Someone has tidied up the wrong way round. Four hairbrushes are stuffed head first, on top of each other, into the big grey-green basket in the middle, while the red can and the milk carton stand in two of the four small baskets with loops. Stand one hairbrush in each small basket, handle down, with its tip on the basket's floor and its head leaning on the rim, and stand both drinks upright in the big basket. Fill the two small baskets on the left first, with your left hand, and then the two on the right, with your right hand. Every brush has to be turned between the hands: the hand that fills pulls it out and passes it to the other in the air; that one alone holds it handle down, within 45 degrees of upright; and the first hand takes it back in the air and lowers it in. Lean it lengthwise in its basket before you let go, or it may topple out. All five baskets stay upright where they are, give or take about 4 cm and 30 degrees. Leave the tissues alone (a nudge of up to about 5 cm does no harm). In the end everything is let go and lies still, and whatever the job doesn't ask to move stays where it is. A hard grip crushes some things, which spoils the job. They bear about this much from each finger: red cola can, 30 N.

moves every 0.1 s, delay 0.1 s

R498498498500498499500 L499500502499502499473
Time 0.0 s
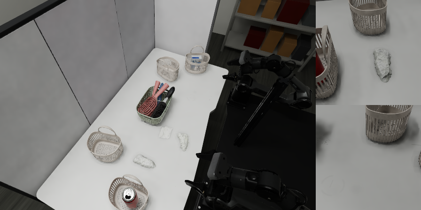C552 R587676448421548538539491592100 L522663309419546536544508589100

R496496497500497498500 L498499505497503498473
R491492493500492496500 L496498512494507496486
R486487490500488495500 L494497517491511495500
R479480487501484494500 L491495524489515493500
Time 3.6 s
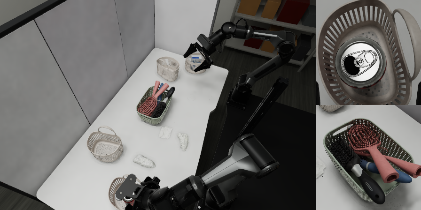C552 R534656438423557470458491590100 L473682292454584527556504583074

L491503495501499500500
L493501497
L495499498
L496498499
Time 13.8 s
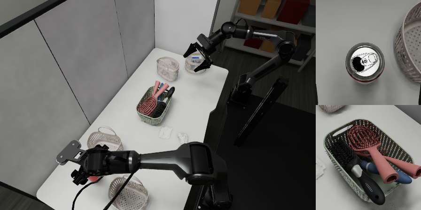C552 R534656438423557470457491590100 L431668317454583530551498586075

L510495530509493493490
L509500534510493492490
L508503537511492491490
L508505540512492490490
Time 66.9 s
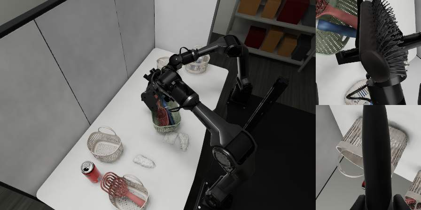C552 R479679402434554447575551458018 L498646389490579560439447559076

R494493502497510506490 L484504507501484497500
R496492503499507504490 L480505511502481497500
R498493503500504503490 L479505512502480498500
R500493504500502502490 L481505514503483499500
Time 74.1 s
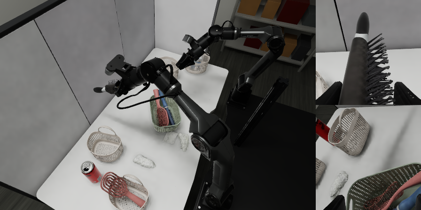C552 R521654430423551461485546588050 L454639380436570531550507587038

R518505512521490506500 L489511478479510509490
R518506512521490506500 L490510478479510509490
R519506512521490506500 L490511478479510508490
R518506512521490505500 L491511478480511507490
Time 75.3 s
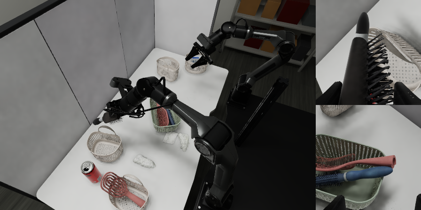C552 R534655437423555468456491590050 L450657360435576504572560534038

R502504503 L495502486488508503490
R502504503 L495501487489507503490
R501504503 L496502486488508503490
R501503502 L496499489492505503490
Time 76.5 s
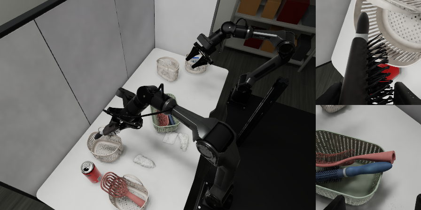C552 R534655438424557469457491590050 L450664352435576495576565502038

L496493497
L496493497
L496494498
L497494498
L497495498
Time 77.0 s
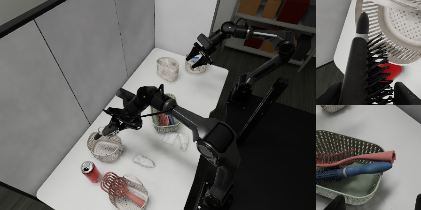C552 R534655438424557469457491590050 L449663352434575495575566501038

L498496499
hold
hold
hold
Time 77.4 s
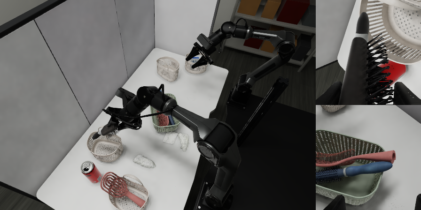C552 R534656438424557469457491590050 L449662351434575495575567501038

L499506500
L499512500
L498526499501500500490
L497537499502500501490
L497530500
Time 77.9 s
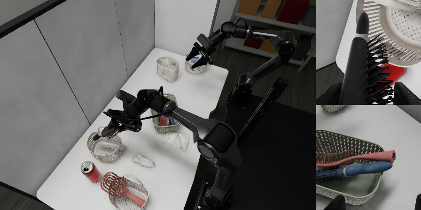C552 R534656438424557469457491590050 L449668351433574496574567501038

L496532500
L495536501502500500490
L496538500
L497538500501500499490
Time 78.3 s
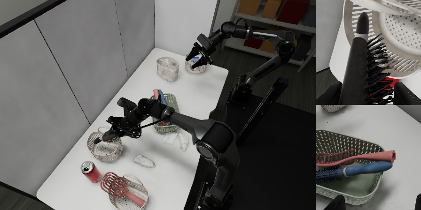C552 R534656438424557469457491590050 L447678351432573498573568501038

L497533500
L497528500
L498523500
L499520500
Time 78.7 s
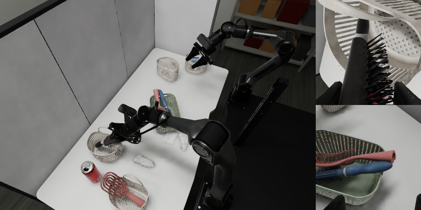C552 R534656438424557469457491590050 L447686351432573499573568501038

L500518500
L500517500
L500516499
L500515499
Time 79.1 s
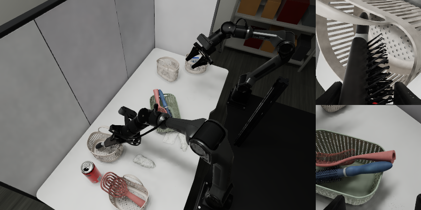C552 R534656438424557469457491590050 L446690351432573499573568501038

L500514499
L500515499
L501512499
L501510498
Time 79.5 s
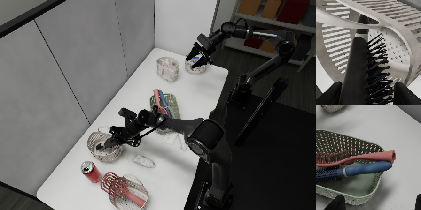C552 R534656438424557469457491590050 L446692351431573499573569501038

L501508498500499499524
L501508498500499499524
L502507498500499499520
L502507498
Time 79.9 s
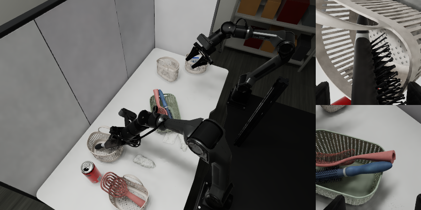C552 R534656438424557469457491590050 L446693351431572500572569502060

L502506498
L501505499
L501504499
L501502499
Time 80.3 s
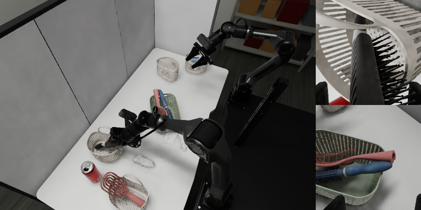C552 R534656438424557469457491590050 L446694351432573499573568502060

hold
hold
hold
R499502498501498499480 L502497500
R498505497502497498480 L505494500
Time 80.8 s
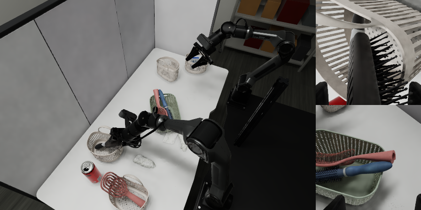C552 R534656438424557469457491590041 L446694351432573499573568502060

R497511493506493496490 L512485500
R496514489509489494500 L518476498500499500500
R495518486512485493500 L524471495502497498500
R494520484513483492500 L528472490503494495500
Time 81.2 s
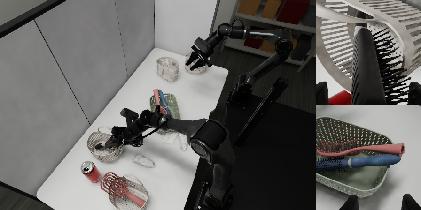C552 R533661435431564466447488584031 L450689350431573499573569503060

R495522482514482491500 L529482482506490492500
R496523482515481491500 L529491476508487490500
R496522482516481492500 L528499472510485488500
R497522483516481492500 L527502470510483487500
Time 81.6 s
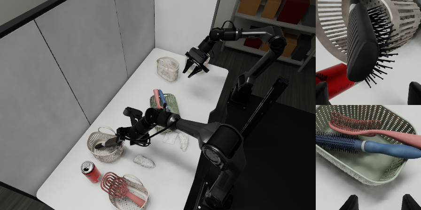C552 R530670429446576465430483569031 L458685343439579496577561518060

R497521483516481493500 L527503472511483487500
R497521483516481493500 L529504475512483487500
R496520483516481494500 L530504479513484487500
R496520484516481494500 L531503482514484487500
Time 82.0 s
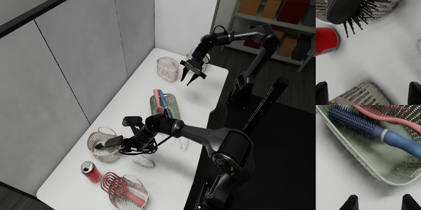C552 R529676424458585468417479552031 L465686335449586496579548538060

R496519484517481495500 L532502486514484487500
R496518484517481495500 L532501489515485487500
R496517483517481496500 L533500492516485488500
R496517483517482497500 L532499495516486488500
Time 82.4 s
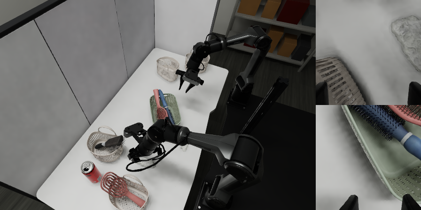C552 R527685417471593478406476525031 L476687329463593502574528561060

R495516483517482498500 L532497499517486489500
R495515483517481498500 L531496501517487489500
R495512484516483499500 L530495504518487489500
R496510486515484499500 L530494506519488490500
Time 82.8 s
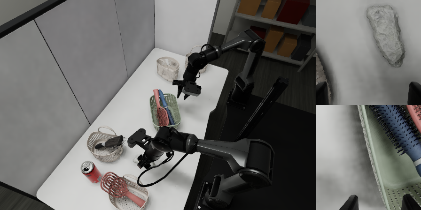C552 R525691410476597489403476501031 L486687328473595514564507577060

R496506490511488500500 L529492509520488490500
R497503494508492500500 L527490511520489491500
R498500498505496500500 L525488514521489492500
R500498500503498500500 L524486515521489493500
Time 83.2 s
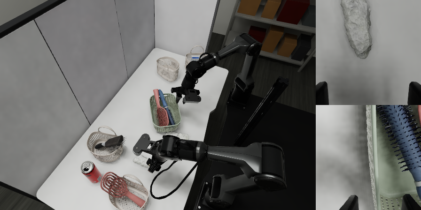C552 R523694407477597496403477488031 L494685329479593530551484585060

R500497501 L522484517522490493500
R500496501 L520482517522490494500
R500496501 L518480518523491495500
R501496501 L517478519523491496500
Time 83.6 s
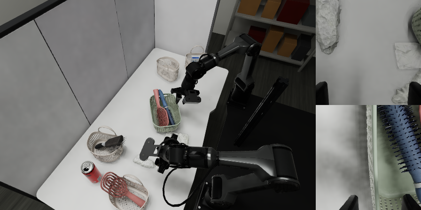C552 R523694407477597496403477488031 L500680334480586547536462585060

R501497501 L514477518522493498500
L512478516519494499500
L510480514517495499500
L507486511511498500500
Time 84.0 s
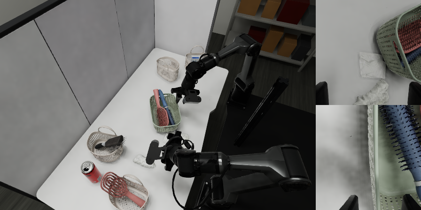C552 R524693407478597497403478487031 L503675338475575562526444579060

L506488509509499500500
L505488508509499501500
L505488508509499501500
L505487508509499501500
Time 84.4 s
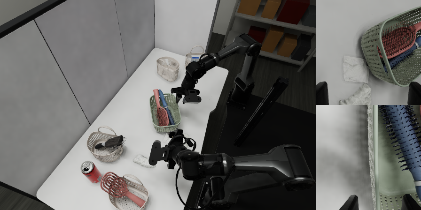C552 R524693407478597497403478487031 L504673339474571566523438575060

L505489507507500501500
L505490507507500501500
L505490507507500501500
L504491506506500501500
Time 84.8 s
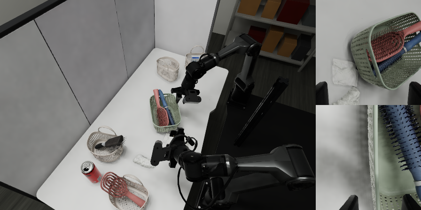C552 R524693407478597497403478487031 L505670341472566570520433572060

L503492505504501501500
L503494504503502501500
L503495503503502501500
L503495503502502501500
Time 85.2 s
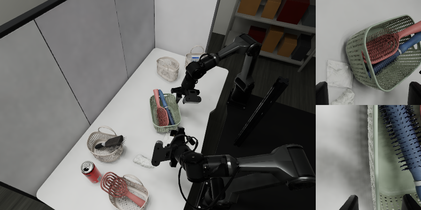C552 R524693407478597497403478487031 L505670341471565571520432570060

L503495504502502501500
L502496503
L501497502
L501498501
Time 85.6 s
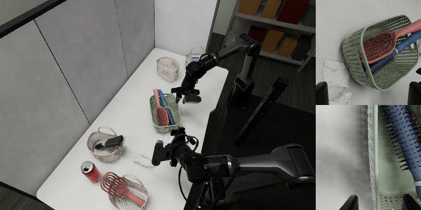C552 R524693407478597497403478487031 L505669341472563572521431569060

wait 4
R499504500
R498508500
R496518501
R495529501
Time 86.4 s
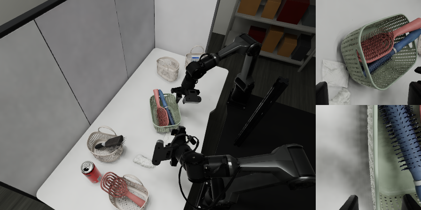C552 R523694407477597497403477487031 L505669342472563572521431569060

R493537502
R493540502
R494533503
R495526503
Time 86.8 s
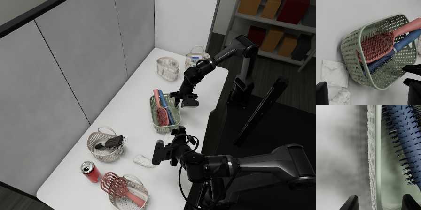C552 R522703407478597497404477487031 L505669342472563572521431569060

R497518503501500500492
R498513503501500499492
R500510502501501499485
R500509502500501499486
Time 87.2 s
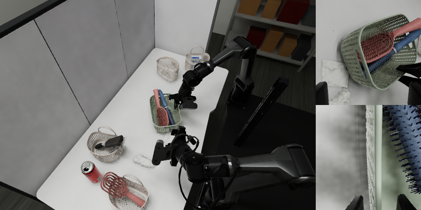C552 R521705407477597497404477487021 L505669342472563572521431569060

R500508502500501499489
R500508502500500499492
R500507502500500499494
R500506502
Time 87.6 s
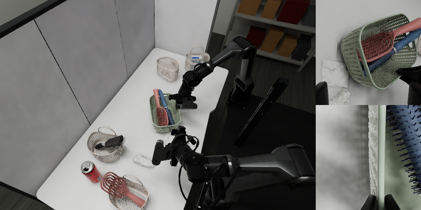C552 R521706407477597497403477487005 L505669342472563572521431569060

R500505501
R500504500
R500503500
R499503500500501499497
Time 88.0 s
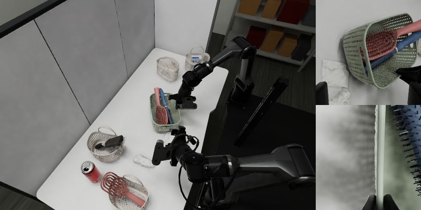C552 R521707408477597497403477488004 L505669342472563572521431569060

R498503500500502499497
R496503501500504500497
R494503501500506499497
R492503501500510499497
R490503502500512499497
R489502504500514499497
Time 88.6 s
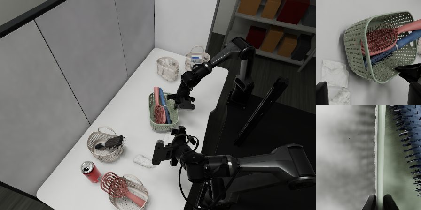C552 R518707407476597498403476496004 L505669342472563572521431569060

R488502505500516498497
R487502506501518498497
R486502507501520498497
R486502507501520498497
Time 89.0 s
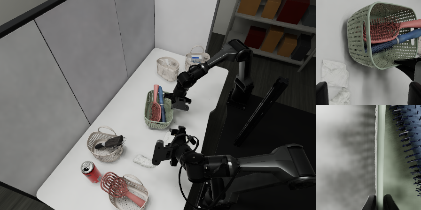C552 R513706408476597502404476513004 L505669342472563572521431569060

R488502507501518498497
R492502507501513498497
R494502506501511498497
R494502506501511498497
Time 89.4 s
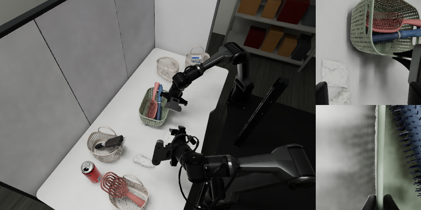C552 R509706409477597505407476528004 L505669342472563572521431569060

R495502506501510498497
R495502506501509498497
R495502506501508498497
R496502506501507498497
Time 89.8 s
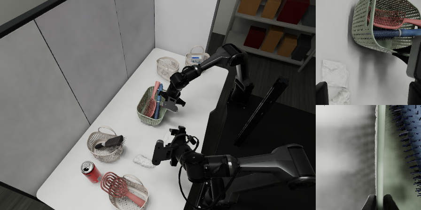C552 R507706409478597507410477537004 L505669342472563572521431569060

R497503505501506498497
R499503505501504499497
R500502504502503499497
R500503504
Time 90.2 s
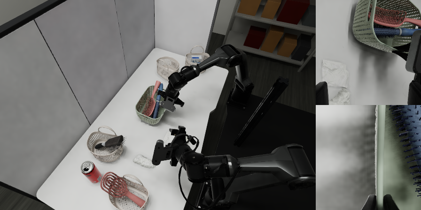C552 R507706409479597508411477540004 L505669342472563572521431569060

R501503504
R501502504
R501502504
R502502503
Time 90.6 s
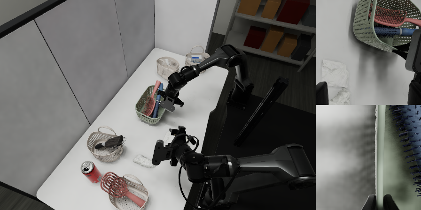C552 R506706410478597508412477541004 L505669342472563572521431569060

R502502503
R502502503501501498527 L499500501500502502500
R502502503501500498527 L499500502500503503500
R501496500500500500519 L498499505500507507500
R500485495 L497499507500510509500
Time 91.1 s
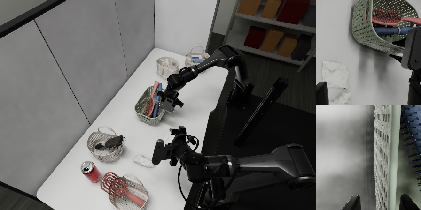C552 R506709411481598510412478541030 L505668342471562573526432568060

R502476494499499503500 L496499509501513513500
R504467495499499503500 L496499511501516516500
R503459496499499504500 L496500512501517518500
R502455497500498504500 L496501513501517518500
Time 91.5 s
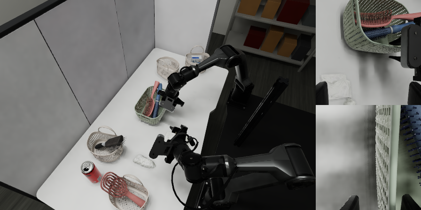C552 R507705411481598510412478542030 L503666345472556578548438562060

R495459505503497507500 L496502512501516518500
R489465512506495509500 L496502512501515518500
R479473522510493511500 L496503511501514518500
R475478525511492512500 L496504509501512516500
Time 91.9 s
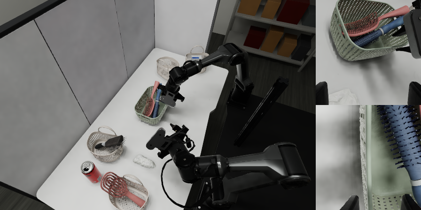C552 R505697414475596516412471537030 L501666348475550583570450551060

R476482523509493511500 L497504507501509513500
R476484520508494511500 L497504507501508512500
R479486516507494510500 L497504506501507510500
R482488513506494508500 L497505506500507509500
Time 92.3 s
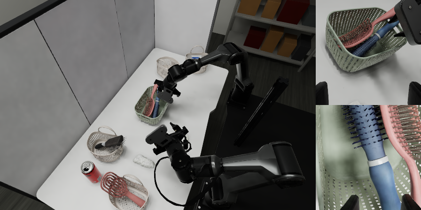C552 R498694422466591524413460528030 L500666350476545586582462543060

R485491510505495507500 L498505505500506508500
R490493505503496504500 L499505504500504504500
R492493504502497504500 L498504504501504507500
R493493504502497504500 L497504505501505509500
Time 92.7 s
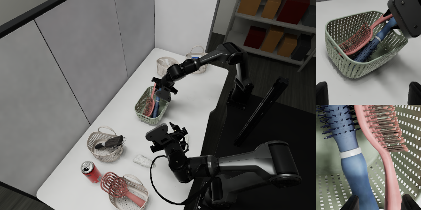C552 R495694425462588527414455523030 L499666352477543587587470538060

R492492504502496504500 L496504506501506512500
R494492502502497503500 L496505506500507513500
R496493500501497503500 L496505506500507513500
R497493499500498503500 L497506505500505510500
